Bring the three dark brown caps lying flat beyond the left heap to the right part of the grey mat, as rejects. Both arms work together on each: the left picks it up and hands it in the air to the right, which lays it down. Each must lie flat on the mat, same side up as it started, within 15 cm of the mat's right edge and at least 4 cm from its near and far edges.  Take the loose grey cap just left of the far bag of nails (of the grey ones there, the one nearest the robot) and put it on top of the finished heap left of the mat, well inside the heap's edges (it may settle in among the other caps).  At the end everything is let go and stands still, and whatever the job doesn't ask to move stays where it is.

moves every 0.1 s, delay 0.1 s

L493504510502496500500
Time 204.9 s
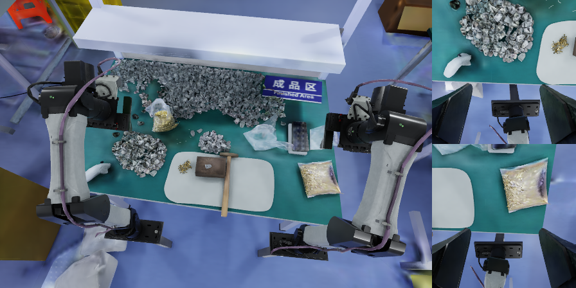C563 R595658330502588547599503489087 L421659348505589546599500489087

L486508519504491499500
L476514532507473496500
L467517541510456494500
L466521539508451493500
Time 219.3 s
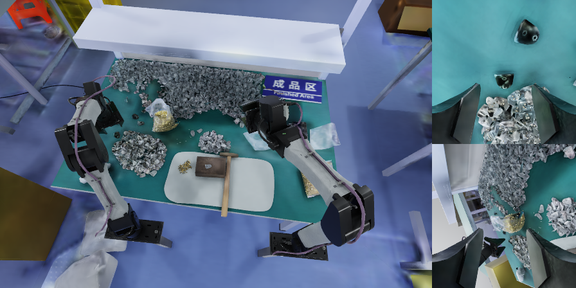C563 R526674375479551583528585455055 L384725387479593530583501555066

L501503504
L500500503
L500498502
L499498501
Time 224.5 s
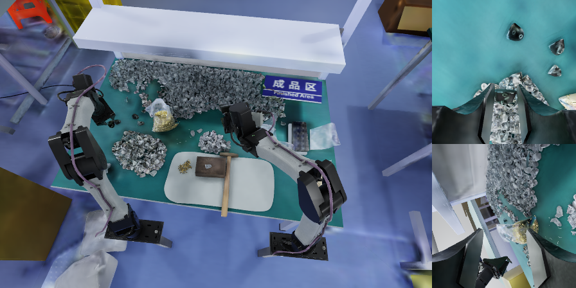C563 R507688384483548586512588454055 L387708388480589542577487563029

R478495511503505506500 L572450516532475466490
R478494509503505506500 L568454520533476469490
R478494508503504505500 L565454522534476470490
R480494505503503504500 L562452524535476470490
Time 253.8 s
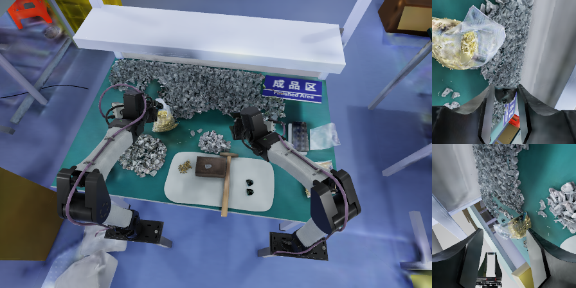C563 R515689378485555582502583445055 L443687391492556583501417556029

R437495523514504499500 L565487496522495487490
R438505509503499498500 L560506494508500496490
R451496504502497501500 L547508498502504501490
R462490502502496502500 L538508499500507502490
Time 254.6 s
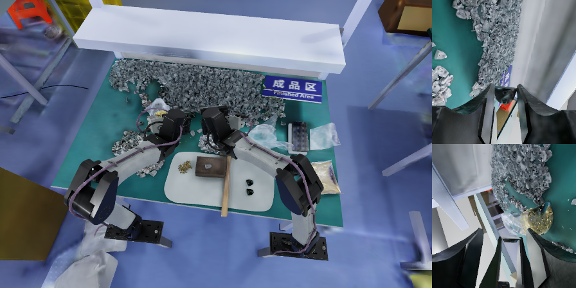C563 R488689383483545588506589456055 L473693385501548588499412548029

R494500504 L507487505505500498490
R494500504 L507488505505501498490
R495499504 L505488505504500498490
R496497503 L503489505504500499490
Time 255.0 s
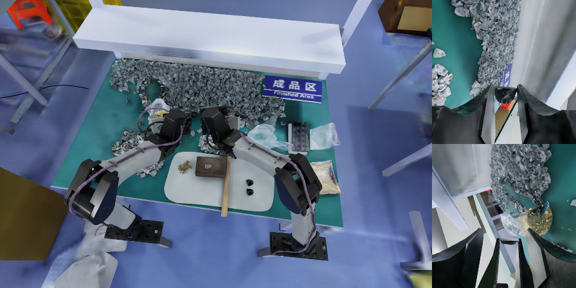C563 R487690384483545588506589455055 L474693385502548588499412548029

R497496501 L503491504504500499490
R498496501 L501494503
R499498501 L500498502
R500498501 L500500501
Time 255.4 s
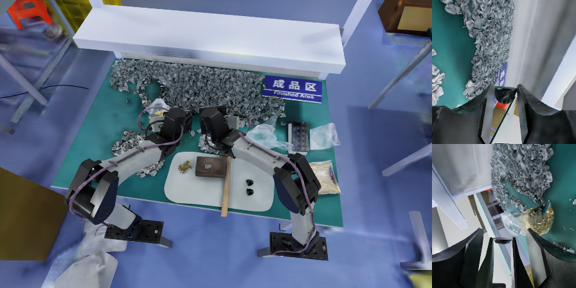C563 R486690384482545588505589456055 L474690386502545589497411545029

R500498501
hold
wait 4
R495499502500500500492
R489499504500500500492
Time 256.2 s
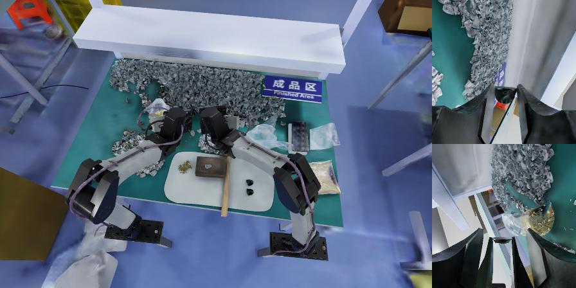C563 R486689384483544588505590456053 L474690386502544590498410544029

R488500503500500500491
R492503499
R499506497
R502506498
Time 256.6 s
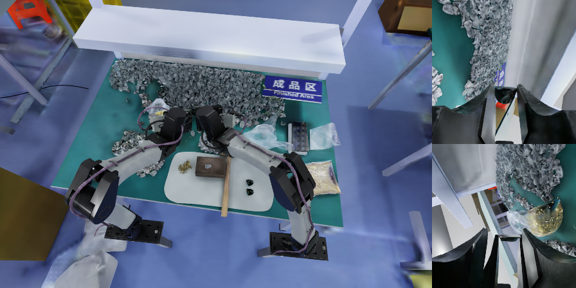C563 R482688386482542589504591458044 L474690386502544590498410544029

R503505499498501498500
R503505499498501498500
R503506498498500498500
R503506498
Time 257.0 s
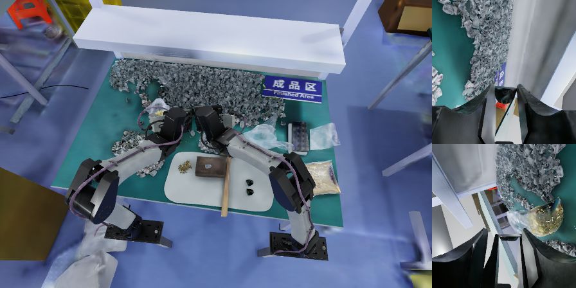C563 R482688386482542589503591458044 L474690386502544590498410544029

R502505499
R502505499
R501504499
R501502499
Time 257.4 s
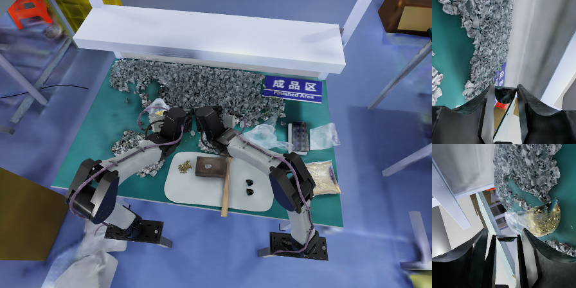C563 R483689385483543588504590457044 L474690386502544590498410544029

hold
hold
R501502500500500500485
R501502500500500500485
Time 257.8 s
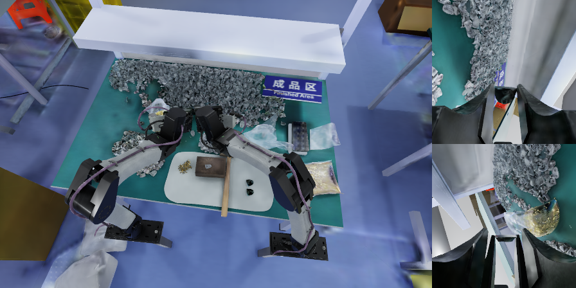C563 R483689385483544588505590457041 L474690386502544590498410544029

R501502499500500500476
R500501500500500500485
R500501500500500500489 L499502499499500500518
R500501500500500500489 L499502499499500500518
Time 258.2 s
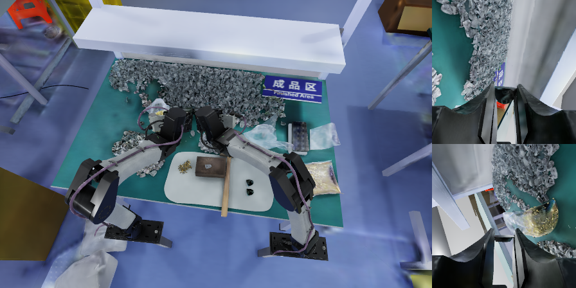C563 R483689385483544588505590456026 L475690386502544590497410544030

R503499500500499501489 L496505496498502501514
R507499500500497501490 L493507494496504501500
R521515485490492500490 L477529475482509505500
R533525470481486499490 L461547458469513508500
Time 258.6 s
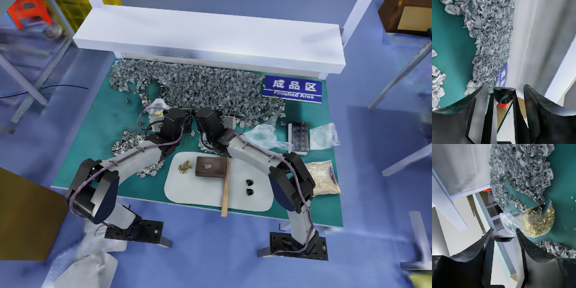C563 R484693384483547587507588454026 L473692385503547588499412547046

R556523447466485500490 L442545444457510510500
R571514427453486501490 L434535437450507510500
R571498420453487503490 L434517453454504508506
R567494417455487504490 L435501471461502507506
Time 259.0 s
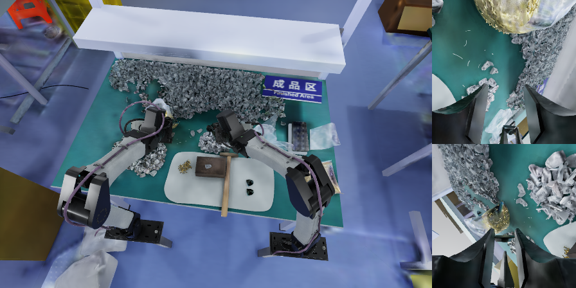C563 R505702370476575562513566426026 L449704375497579561509440579048

R561501417458487504490 L436506484462500508506
R556506417460486504490 L437518487460498509500
R551512423464486504490 L440527486457497509500
R547512429467486505490 L443528484455495509500
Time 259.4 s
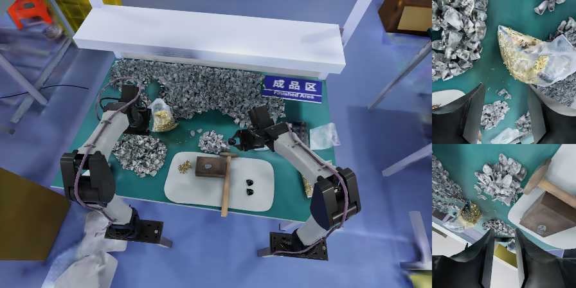C563 R523702355472589535515540410026 L429705379487592537507464593053

R540521446473489505490 L449530499460495509500
R534529462478491505490 L453532512465495509500
R523540477486496504490 L464538530480496506500
R515551488492499502490 L473542542492496504500
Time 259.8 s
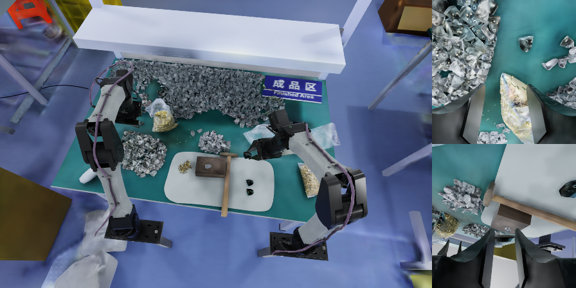C563 R538710345469594513518520404026 L413716391477597508503493600053

R508545483491500501490 L485534526497497502500
R505531482491501501490 L492524514499498500500
R502513488494500502490 L496511500
R502505491496500502490 L496503500
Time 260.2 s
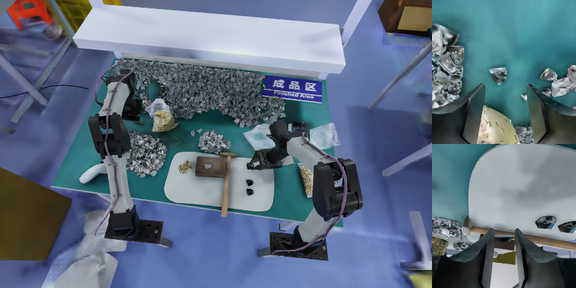C563 R541725340471596504518509402026 L409728402475597505501495600053

R501501493497500502490 L496503497
R501501492496500502490 L497503496
R501501491496500502490 L497503495
R501501491496500502490 L497503495
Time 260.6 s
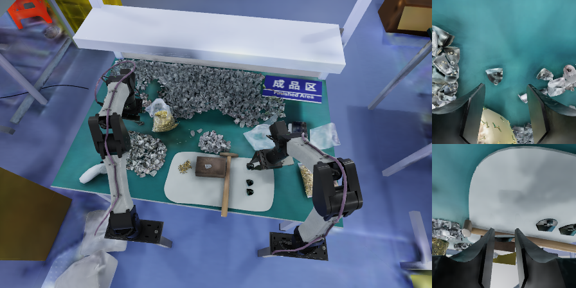C563 R541725340471596505518510402026 L409727402475597506501494600053

R500501492496500502490 L497503495
R499499493497499502490 L498503495
R498499494497499502490 L500502495
R499499494 L501501496
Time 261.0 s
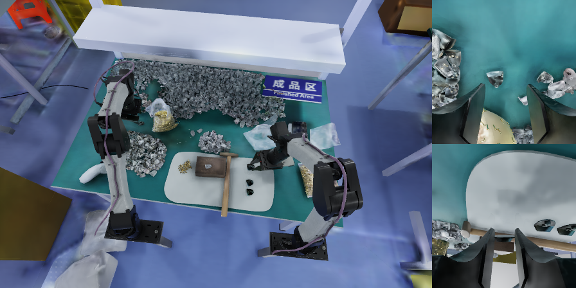C563 R542726340470595504517509402026 L408728402475597506500494600053

R500500495 L501500496
R501500496 L501500497
R501500497
hold
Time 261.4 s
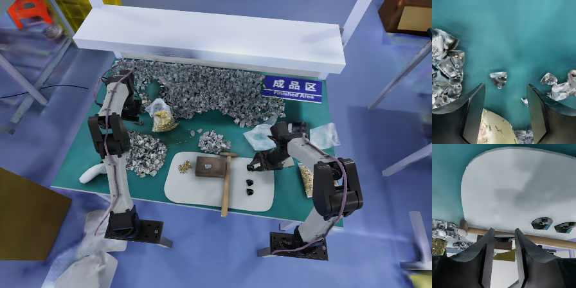C563 R541726339469595502518507402026 L408728401476597504500496600053

hold
hold
hold
hold
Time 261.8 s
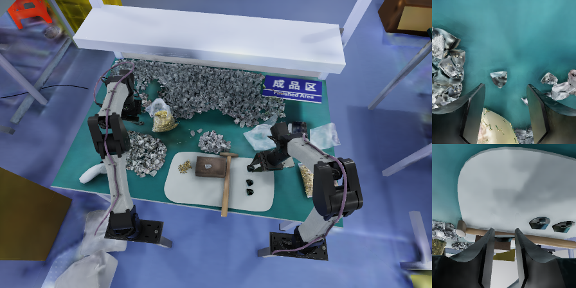C563 R542726338469595501518506402026 L408728401476597504500496600053

R500506499498500499490 L498506498499500500493
R501513497496500499490 L496512495497500500493
R501516496495500498490 L497518494496500500493
R501515496495500498490 L497523493495500500500
R501510498497500499490 L498523493495501499500
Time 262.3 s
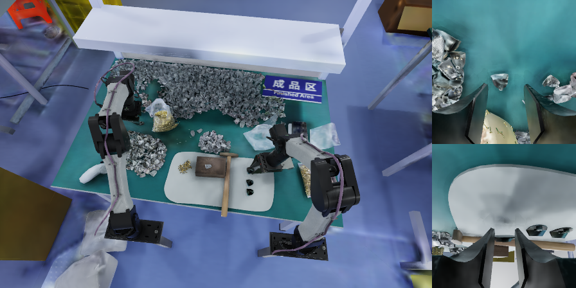C563 R542729337470595496518501402026 L408730401476597502500498600045

R500508499498500499490 L498522493495501499500
R500504500 L498517494496501500500
R500502501 L498512495
R500502501 L499509496
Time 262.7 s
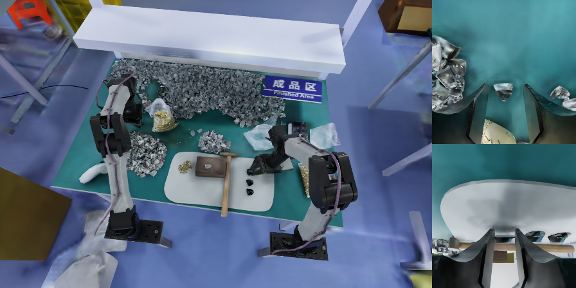C563 R542731336470595493518499402026 L408734400476597499500501600045

R500502501 L499509496
R500502501 L498509496
R500502501 L499509496
R500502501 L499509496
R500502501 L499509496
R500502501 L499508496
R500502501 L499508496
R500502501 L499508496
R500502501 L499508496
R500502501 L499508496
R500502501500500499514 L499508496498501500492
L499508496498501500492
R500502500500500499512 L499508496498501500486
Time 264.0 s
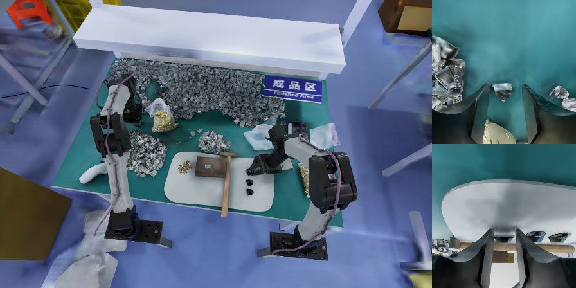C563 R542731337470595494518499402032 L408734400476597499500501600040

R501502495 L499508495498500500491
R501495498501501500500 L499508495498500500486
R501488500503501500500 L499508495498500500491
R500476504508500502500 L499490500502500500487
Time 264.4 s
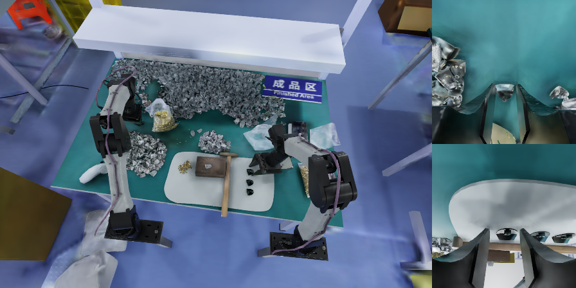C563 R542731338470595495518500402038 L408734400476597500500500600025

R499463507512500502500 L498472504506500501490
R498451510517500503500 L498447507512500502491
R497444512520500504500 L497423510517500503491
R498450509517500504500 L497424512518500503490
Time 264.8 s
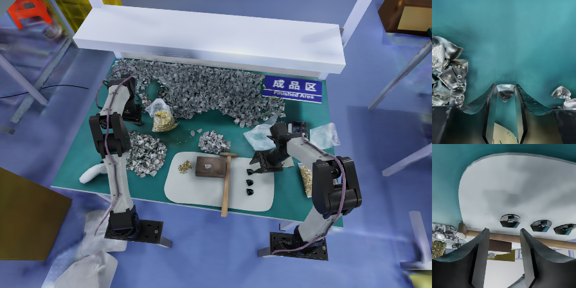C563 R541725339468595503518509402039 L408733399476597500500500600023

R499459505514501503500 L497432514516500503490
R500472502509501502500 L498450510512500502490
R500480501507500501500 L498465508509501501490
R500484501505500501500 L499468507508500501490
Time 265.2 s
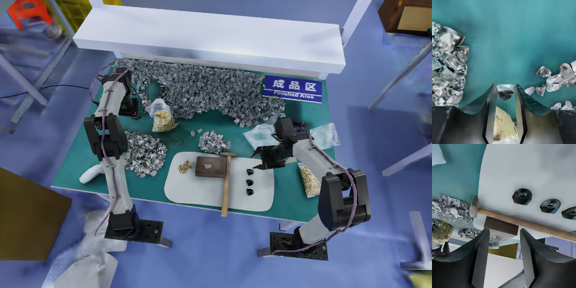C563 R541716341467593512517519403039 L407723401475597508500492600023

R500485501505500501500 L499467507508501501490
R500485501505500501500 L500461497508501501490
R499485502505500501500 L501457487508501501490
R499486502505500501500 L503464470506501501490
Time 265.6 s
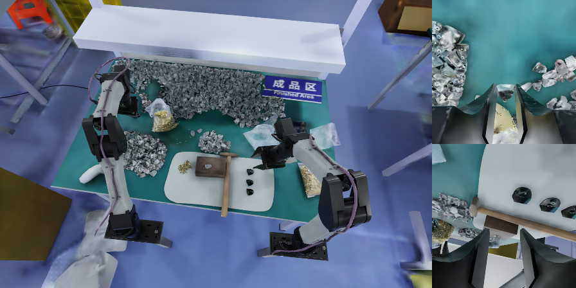C563 R541715341466593513517520404039 L407715399474596512500488599023

R500490501504500501500 L503478460505501501490
R500495501 L502497452503501501490
L501508451502500501490
L500519458502500501490
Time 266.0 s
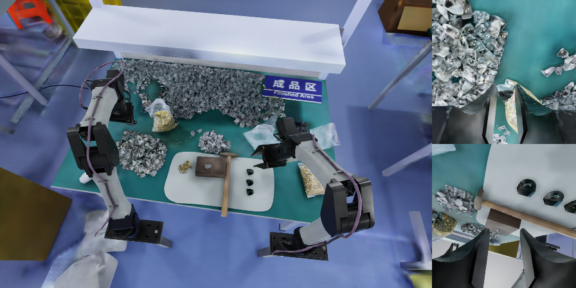C563 R541712341466592517517524404039 L408711379474596510500490599023

L500525465502500501490
L502531471498500500490
L503533472494500499490
L502528484494500499490
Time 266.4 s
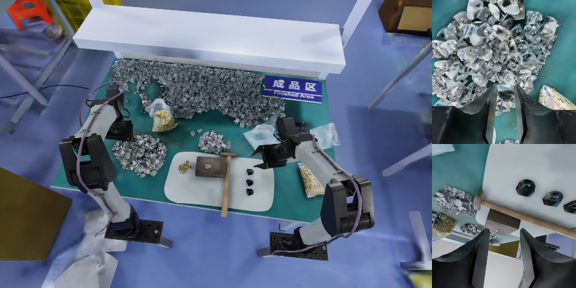C563 R541712341466593516517523404039 L409719365475597504500495600023

L500524492495500499490
L499520499496500499490
L500522498495500499490
L501523497495500499490
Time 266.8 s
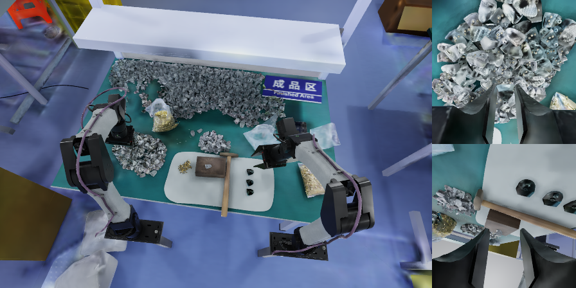C563 R541712341466593516517523404039 L409722363475597502499498600023

L501522497495500499490
L501518498496500499514
L501517497496500499511
L501515498497500499509
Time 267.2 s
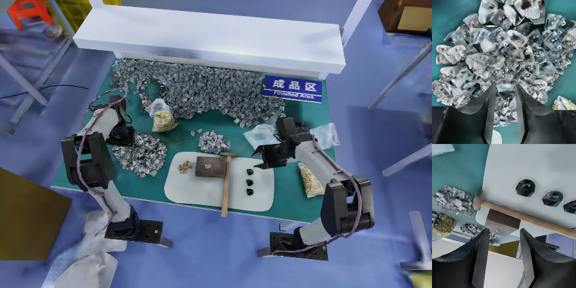C563 R541712341466593516517523404039 L409723363476597501499499600034

L501513498
L501505500500500500500
L500497502503500500500
L500482505508500501512
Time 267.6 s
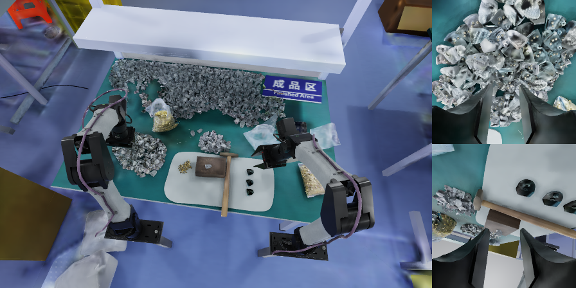C563 R541712341466593516517523404039 L409723363476597501499499600034

L499467507513500502512
L499460507515500503514
L500462506514500503507
L500480503508500501500
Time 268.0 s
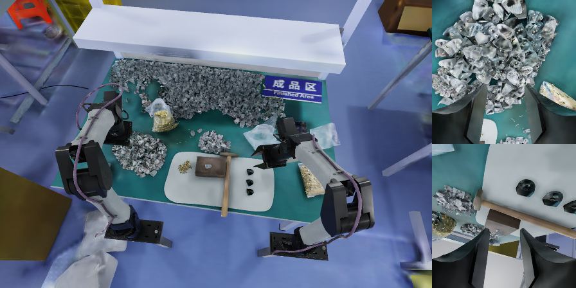C563 R541712341466593516517523404039 L409710365473595515500484599052

L500495502503500501500
L501503501
L501505501
L500505501
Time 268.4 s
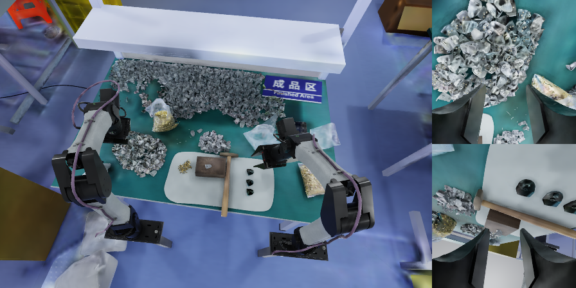C563 R541712341466593516517523404039 L409708365473595518500481598052

L500505501
L501505500
L501504500
L500503501
L500502502
L500502502
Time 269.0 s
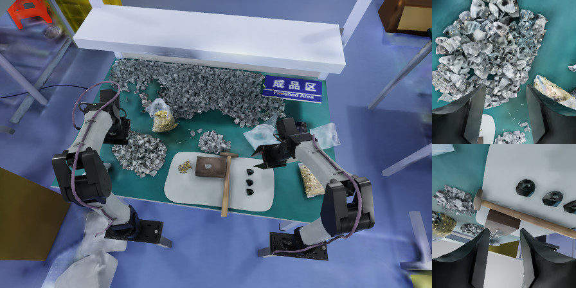C563 R541712341466593516517523404039 L409709365473595517500482598052

L500502502
hold
hold
hold
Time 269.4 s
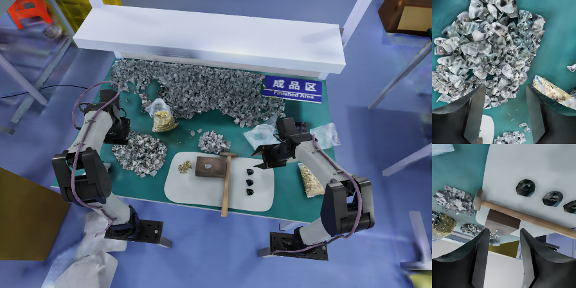C563 R541712341466593516517523404039 L408709365472594518500481598052

hold
hold
hold
hold
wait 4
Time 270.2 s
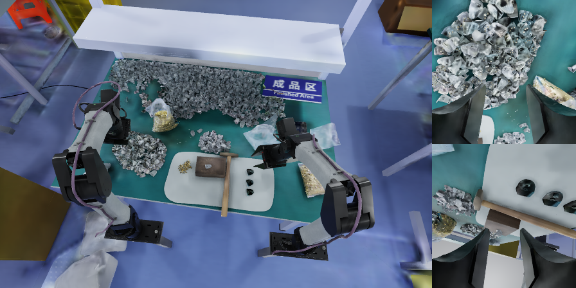C563 R541712341466593516517523404039 L408709365473595517500482598052

hold
hold
hold
hold
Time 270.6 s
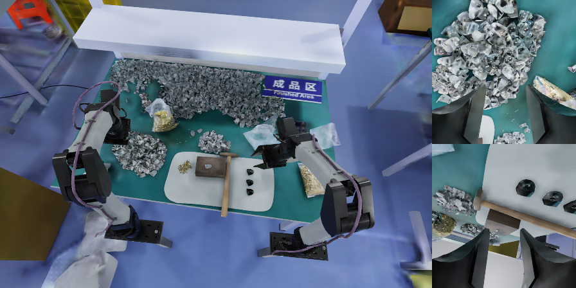C563 R541712341466593516517523404039 L408709365473595517500482598052

done
